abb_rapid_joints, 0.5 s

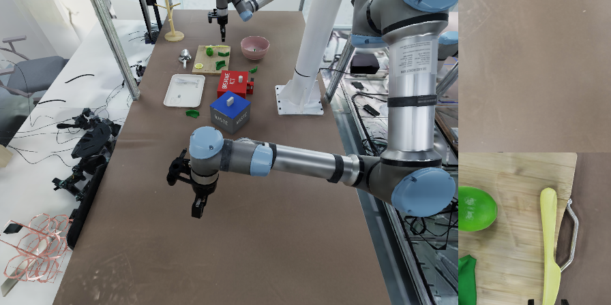R joints 57 -89 99 -72 126 35, 474 -553 82, 0 -1 -100, 12 -99 0, 30. L joints -92 -84 -104 -90 -133 7, 475 804 275, 11 5 -99, -21 -97 -7, 87. Camera 377 1125 1005, 2 -58 -81, -100 -3 0
T_ROB_R: MoveAbsJ [57.5,-89.0,98.9,-71.9,125.9,35.0], vmax, fine, tool0;
T_ROB_R: g_MoveTo 29.9;
T_ROB_L: MoveAbsJ [-91.6,-84.5,-104.3,-89.7,-133.2,7.3], vmax, fine, tool0;
T_ROB_L: g_MoveTo 87.1;

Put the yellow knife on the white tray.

T_ROB_R: MoveAbsJ [58.6,-84.0,92.1,-70.8,126.5,33.8], vmax, fine, tool0;
